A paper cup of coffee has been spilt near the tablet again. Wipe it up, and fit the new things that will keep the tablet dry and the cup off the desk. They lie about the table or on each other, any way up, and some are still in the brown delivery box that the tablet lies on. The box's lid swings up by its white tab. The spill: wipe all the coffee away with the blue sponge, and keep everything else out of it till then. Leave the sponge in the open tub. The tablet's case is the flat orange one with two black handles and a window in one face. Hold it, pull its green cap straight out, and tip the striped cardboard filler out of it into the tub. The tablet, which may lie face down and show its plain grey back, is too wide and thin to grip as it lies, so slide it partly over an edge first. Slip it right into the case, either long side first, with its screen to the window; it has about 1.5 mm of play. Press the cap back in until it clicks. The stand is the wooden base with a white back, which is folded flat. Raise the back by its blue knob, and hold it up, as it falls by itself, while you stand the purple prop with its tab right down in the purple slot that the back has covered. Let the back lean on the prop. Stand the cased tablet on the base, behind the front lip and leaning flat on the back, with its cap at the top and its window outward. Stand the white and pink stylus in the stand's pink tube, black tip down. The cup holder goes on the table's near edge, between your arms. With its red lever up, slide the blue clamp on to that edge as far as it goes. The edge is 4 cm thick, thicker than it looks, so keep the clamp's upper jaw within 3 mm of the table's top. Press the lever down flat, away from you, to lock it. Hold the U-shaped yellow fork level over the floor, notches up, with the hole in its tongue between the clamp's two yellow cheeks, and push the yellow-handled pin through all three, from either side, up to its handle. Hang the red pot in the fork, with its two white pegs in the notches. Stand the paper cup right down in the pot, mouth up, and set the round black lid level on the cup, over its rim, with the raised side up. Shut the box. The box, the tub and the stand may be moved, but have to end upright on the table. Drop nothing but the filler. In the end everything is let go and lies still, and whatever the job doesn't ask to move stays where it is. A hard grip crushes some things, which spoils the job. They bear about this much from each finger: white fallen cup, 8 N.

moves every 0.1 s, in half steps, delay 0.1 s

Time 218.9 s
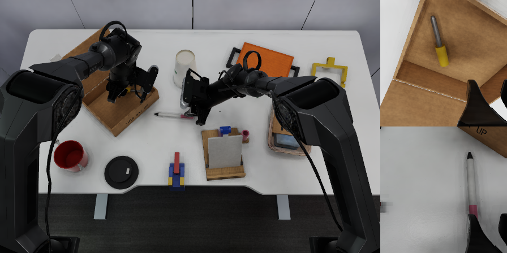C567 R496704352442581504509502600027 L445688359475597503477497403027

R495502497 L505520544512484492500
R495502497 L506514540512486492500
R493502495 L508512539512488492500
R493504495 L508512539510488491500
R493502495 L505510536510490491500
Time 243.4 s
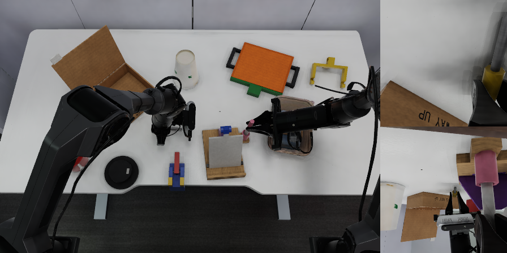C567 R537692329418556510488501401010 L472710337479598506498506400016

R491486492
R491486492
R492486491
R492486491
R491486492
R491486492
R492486491
R492486491
R491486492
R491486492
R492486491
R492486491498498504520 L500500500500500500514
R491486492498498504520 L500500500500500500512
R492486491498496504515 L500500500500500500509
R491486492498496504500
R521464487497496505500 L508462491499500501500
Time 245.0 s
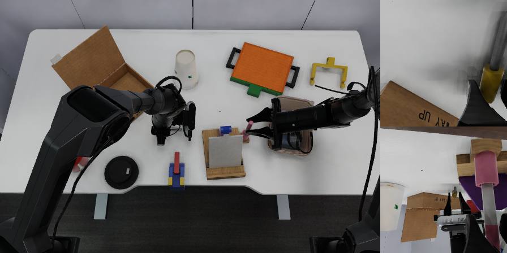C567 R537693329418556510488501401029 L472710337479598506498506400026

R549442480495496507500 L517426482496500501500
R570444497509492498500 L511428485497484497511
R570458512519486488500 L502450490499468493511
R543474509518486490500 L492480491497470494506
R540482518524482484500 L490494495499464493500
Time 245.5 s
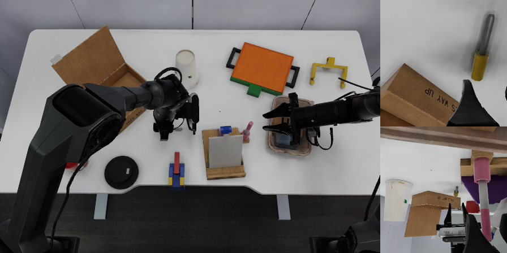C567 R549688331420559512490506401030 L475699337481598506505507400037

R544488522528478477500 L493500498501458489500
R554492530533474473500 L493500501501448486500
R559494533534472469500 L494500503501446483500
R559494533533472471500 L496500504501446483500
R556494533531472469500 L496502504502446485500
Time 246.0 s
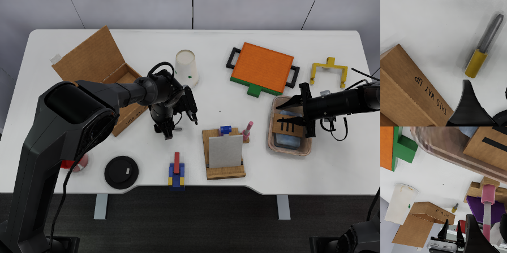C567 R560690337430570515506526404030 L475699336487599502533506406037

R555496531529472469500 L496502501501446486500
R555496531529472469500 L496502501499446487500
R556500530526470469500 L496500501499446487500
R558504529524470470500 L496500504499446487500
R558506529523470469500 L494500505499446487500
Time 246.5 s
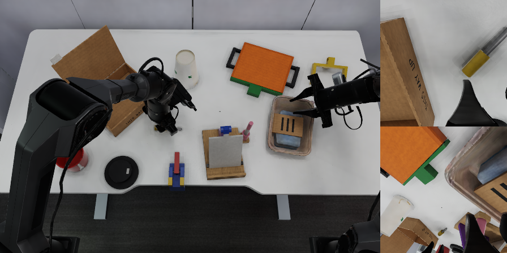C567 R573692345444580520529541414030 L475699336495600500563503423037

R558510526520470469500 L496500504499446487500
R559512527519470467500 L494500503496446487500
R559510530519468467500 L494500503496446487500
R561508532519468464500 L496500504496446487500
R562506533519468464500 L496500504498446489500
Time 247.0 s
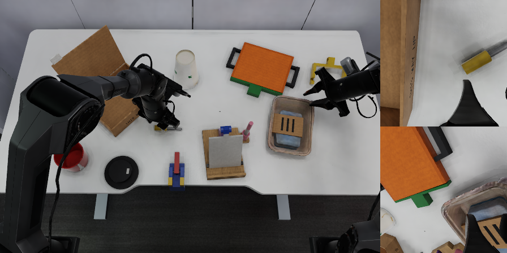C567 R587696353459588524554545429030 L474698336503600498586497449037

R563506535519468464500 L496500504496446490500
R563506535517468466500 L496500504496446490500
R565506536516468464500 L494500505496446490500
R565506536515468463500 L494500505495446488500
R565504536515468463500 L494498505493446490500
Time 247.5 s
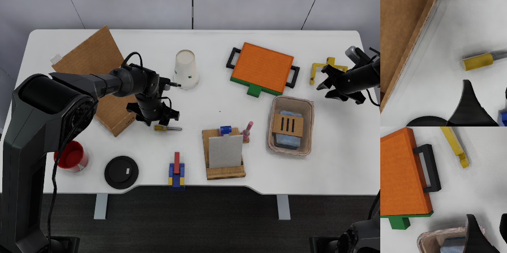C567 R600699361475592530577537448030 L474698336509600498598491481037

R566504538515468463500 L494498505493446490500
R566504538513468461500 L494498505495446491500
R567504539513468461500 L496500504495446491500
R564502539511468461500 L494500505493446490500
R559502536509472465500 L494500505493450493500
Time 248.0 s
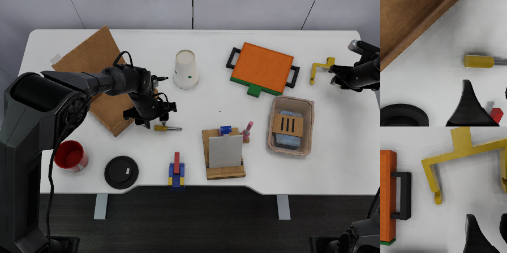C567 R615701370492593537593520470030 L474698336515599498598486516037

R544498525506478473500 L495500507495462494500
R537498520506482476500 L495500507495462494500
R532496517504484480500 L494500505495462494500
R526496517504486483500 L494500505495464494500
R509492508500492492500 L494500505493460493500
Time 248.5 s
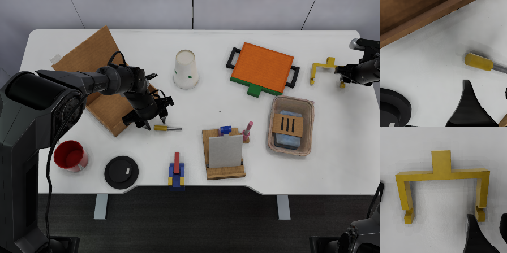C567 R624703375502591541598505483030 L474698337518598498590484541037

R496490501 L494498505493454493500
R492490500 L494498505492448491500
R492490500 L494500505491446492500
R492490500 L493500507491446492500
R492490500 L493500507491446492500
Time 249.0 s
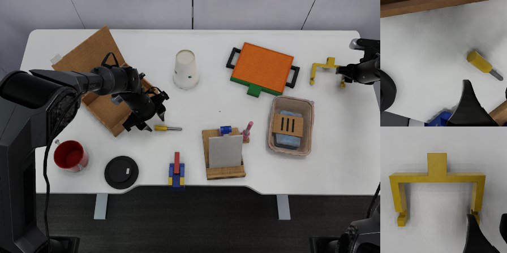C567 R625703376504591542599503485030 L473698338522597499573484566037

R492490500 L493498507491446492500
R492490500 L493498507491446492500
R492490500 L494498505488446492500
R492490500 L491500505488446492500
R494490500 L491500505488446492500
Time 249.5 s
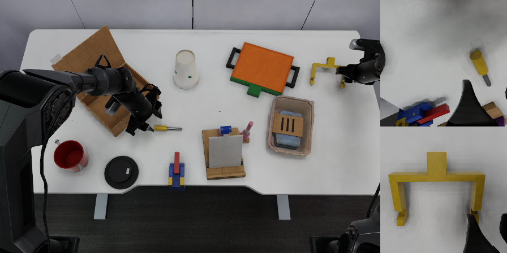C567 R625703376504591541599502486030 L473697338526597501546487588037

R496492501 L491500505488446492500
R497494500 L493500507488448492500
R497496500 L493500507488448492500
R497496500 L494500505489454494500
R497496500 L493500504490458495500
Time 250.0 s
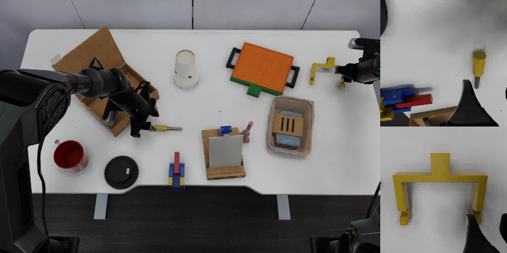C567 R625702376504591542599502486030 L471697339530596502514493599037

R497496500 L497502503492476497500
R497494500 L500504500496490498500
R497496500 L499504501
R499496499 L499504501
R499496499 L497504503
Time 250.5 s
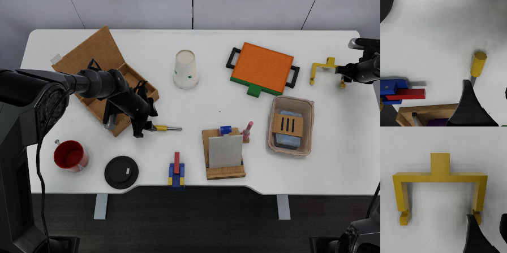C567 R625702376504591542599502486030 L471697340530595503502496600037

R497496500 L497504503
R497496500 L497504503
R499496499 L497504503
R499496499 L497504503
R497496500 L499504501
R497496500
R497496500
R499496499
R499496499
R499498499
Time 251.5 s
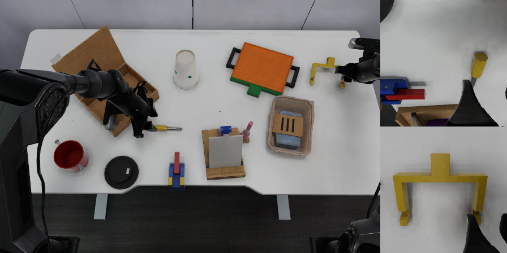C567 R625702376504591542599502486030 L471698339530595503501496600037

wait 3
R497516505 L510520505
R496532514 L521536508501502499500
R498532515 L519534507
R498540513497500503500 L518532505
R498542513 L520530504
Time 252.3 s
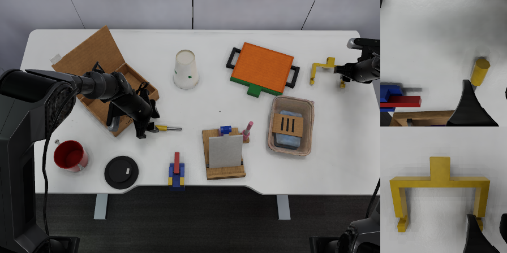C567 R625705378504591542599502486030 L472703341531595503500497600037

R499540511 L520528504
R498536510 L517526501
R500532508 L516520499
R501528507 L513516499
R500528506 L513514499
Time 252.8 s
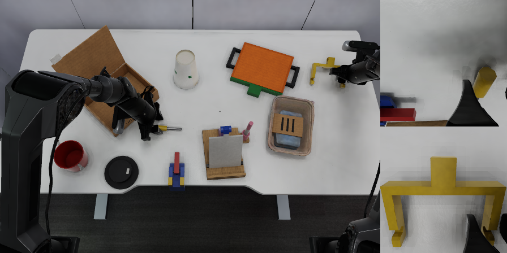C567 R624710380503591541599503486030 L474708341531595503500497600037

R500524506 L511512501
R503514503 L507504496
R507506502 L502498496501502501500
R506504500500500500470 L502496496500502503462
R506506500500500500470 L503498495500502503462
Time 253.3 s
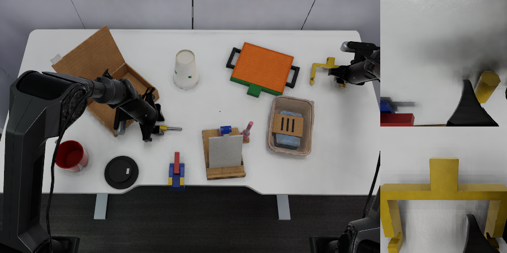C567 R624712381503591541599503486022 L475710341531595503500497600030

R507506499500500500485 L503498495500502500477
R507506499500502500492 L503496495500502500485
R507506499500502500492 L503496495501504501485
R507508499500502500492 L503496495501502501485
R506508497 L503496495
R506506497 L503496495
R507506499 L503496495
R506508500 L503498495
R506506500 L503498495
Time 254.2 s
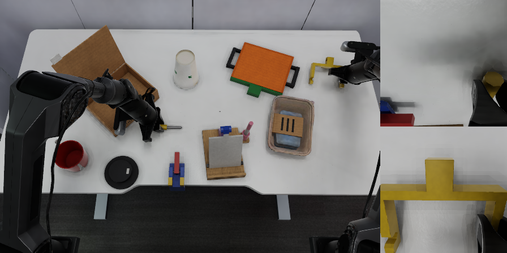C567 R624712381503591541599503486009 L475710341531595503500497600016

R506506497 L503498497
R507506499
R506508500
R504508499
R506506497
R507506499
R506508500
R506506500
R507506499
R504506499
R506506500
R503474492 L498466491497500500490
R501440486496500501492 L497432484496502498490
R488436463490500504492 L493420468495502497490
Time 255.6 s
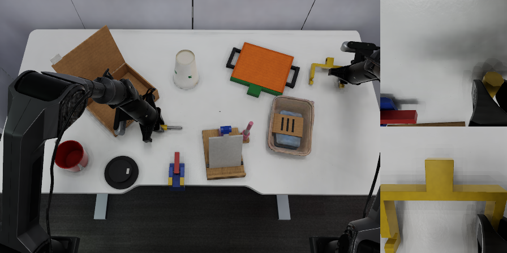C567 R624711380503592540599503486009 L475707340530595503501496600016

R479440446488502505492 L488426454493502495490
R471454432486502505492 L483436445492502494490
R479478449488502505492 L487460461492500494490
R475484448488502505492 L487470453491500492490
R471484440488502505492 L482476441489500491490
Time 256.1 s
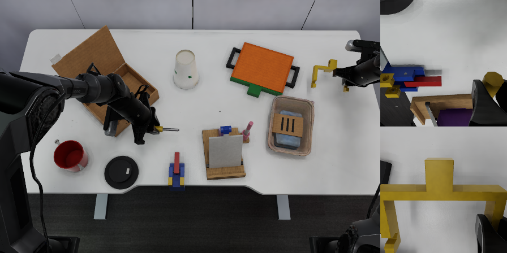C567 R620700370500595532599505486009 L473693332532595500503499600016

R466482426484502506492 L479474425486500491490
R473484443487500504492 L483480440491500492490
R474484440487500504492 L485494438488500492490
R471484435487500504492 L482506432482498492490
R467482425486502505492 L479514422478498493490
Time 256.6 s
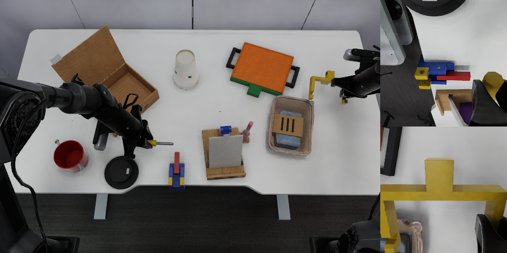C567 R614697356497597523599506484009 L470690319536593494504505600016

R474486440490502504492 L485512438481498493490
R472486439490500504492 L486524443479496495490
R472484433490500504492 L486538440476494494490
R467482425487500504492 L484550428469494495490
R474486440489500502492 L486544440472494496490
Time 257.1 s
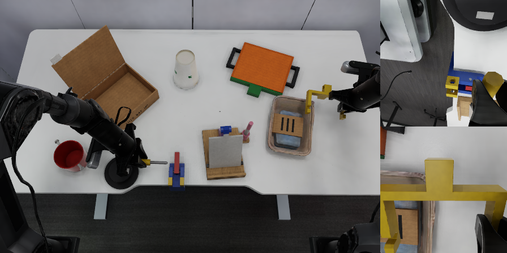C567 R608693342495599515598508483009 L466695307538591482503518598016

R472486439489500502492 L491538451475494496490
R471486432489500502492 L492538459478494496490
R466484420487500504492 L493542456478494496490
R474488438490500504492 L495532464480494496490
R474488438490500504492 L500518482489496497490
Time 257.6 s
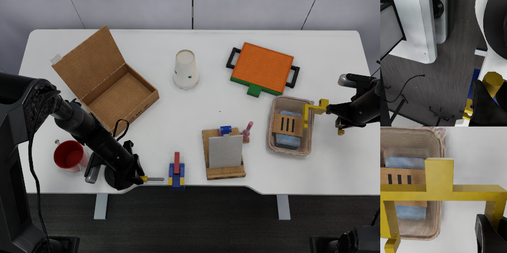C567 R602689329493599508598508483009 L463704298539587470501532595015

R471486432489500502492 L502506496495496497490
R466484420487500504492 L503502503497498497490
R472488436489500502492
R474488435490498501492
R471486429490498501492
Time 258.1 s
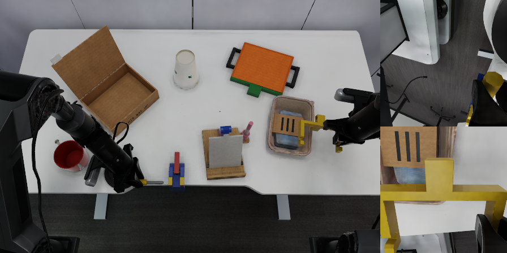C567 R597685315492600502598508483009 L463705297539587469501534594015

R465484419490498501492
R472488436491498502492
R472488436493496501492
R470486430493496501492
R468486419493494501492
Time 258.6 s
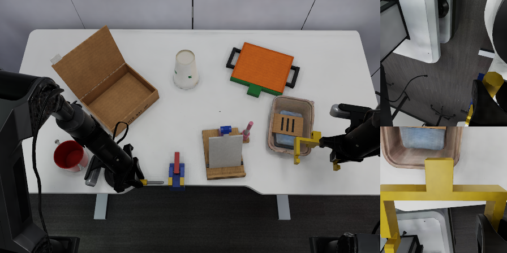C567 R591682302492600497598508485009 L463705297540586468501535594015

R474490435493496501492
R468492437493492501492
R461492433493488501492
R453492424492484500492
R464496439492486500492
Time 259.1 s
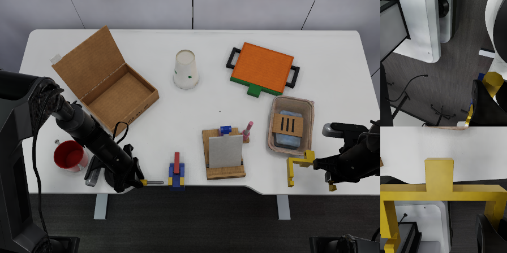C567 R584679289492599494599508491009 L463705297540586468501535594015

R456504448493480498492
R443510454495472497492
R443510460496472496492
R438516473495472494492
R433522485495472494492
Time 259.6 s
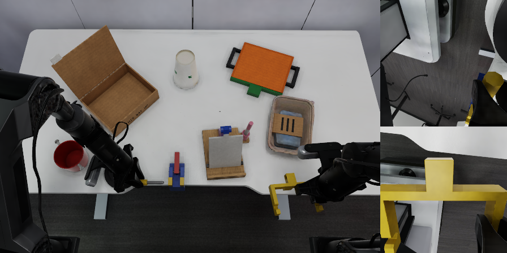C567 R573679278495599488599506509009 L463705297540586468501535594015

R434526489493474493492
R431532492493478490492
R426534499496482490492
R421536498498482489492
R438530499499488493492
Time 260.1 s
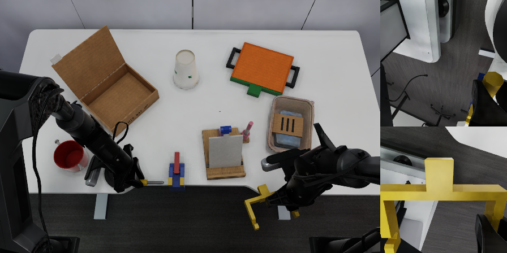C567 R560684276504599484596500528009 L463705297540586468501535594015

R438532499502494493492
R434534498503498495492
R424538499505498493492
R438532499
R435534499506504497492
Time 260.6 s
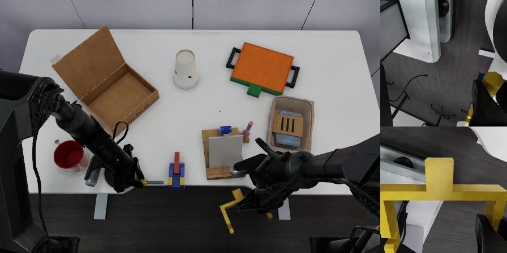C567 R546690276509599487594496533009 L463705297540586468501535594015

R431536498507508499492
R422540497510512502492
R438534499507510502492
R435534499508512503492
R429536499507516505492
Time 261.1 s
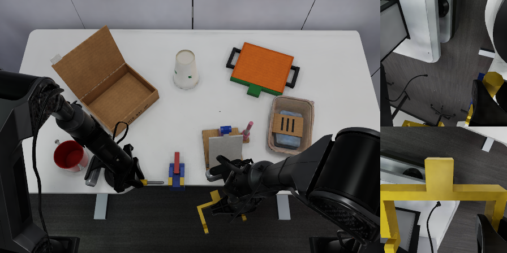C567 R532696275508599492596494529009 L463705297540586468501535594015

R422540497508520506492
R438534497507516505492
R435534496507518507492
R434536498507520507492
R431536498507522507492
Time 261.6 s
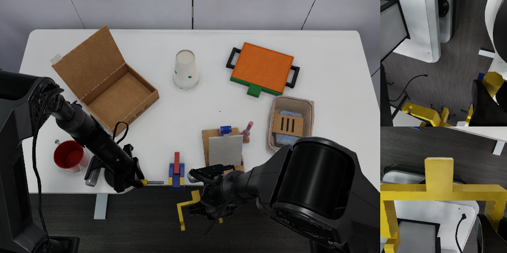C567 R518702274504600497598497517009 L463705297540586468501535594015

R436534498505520509492
R459524499503514506492
R467522500501512504492
R472520498501510504492
R470520497501510504492
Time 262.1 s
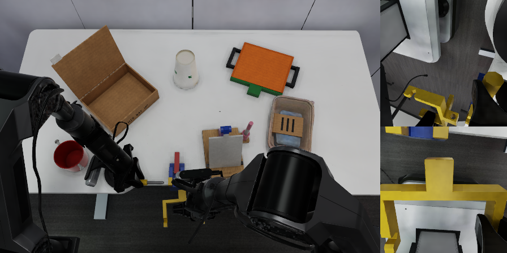C567 R508707274499600500600501506009 L463705297540586468501535594015

R473518497501510504492
R477518499501508501492
R479516500501506501492
R482516500501506501492
R494512500
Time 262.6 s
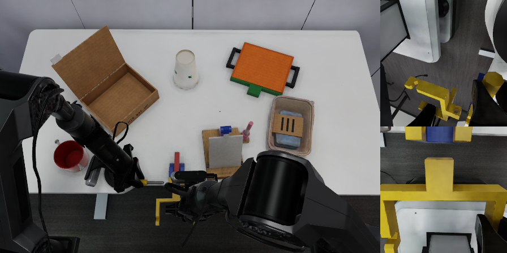C567 R503709273497600501600503500009 L463705297540586468501535594015

R504508499499504499492
R506506500
R506508500
R504508499
R504506499
R504508499
R504508499
R504506499
R504508499
R504508499
R504506499
R504506499
R504508499
R504508499
R511506509500490497492
R515506519500478497492
R518506527500468497492
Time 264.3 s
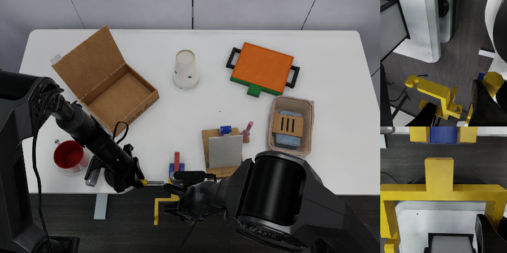C567 R503709274496600501600504501009 L463705297540586468501535594016

R520506528500464497492
R514506528500474497492
R507506526499486496492
R512506519
R515506514
